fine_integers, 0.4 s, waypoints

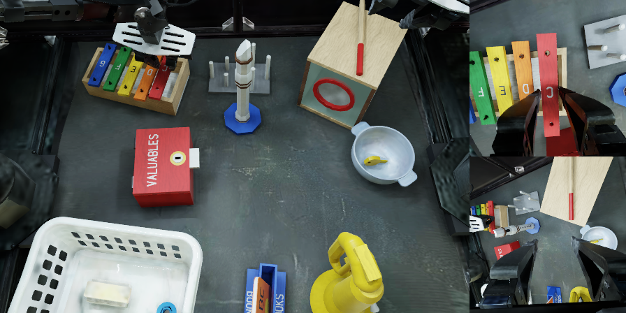R 148 -211 332, 43 24 -87, -19 -92 -35, 45. L 264 159 90, 25 -6 -97, -24 -97 0, 24. Camera -296 21 770, 45 -1 -89, -2 -100 -1
14780,-21110,33158,-27447,3743,-5827,4534,26385,15877,9006,30660,-3796,3966,2365

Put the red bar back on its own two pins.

14774,-21117,33138,-27436,3732,-5827,4530,26331,16119,8593,30725,-3798,3864,0
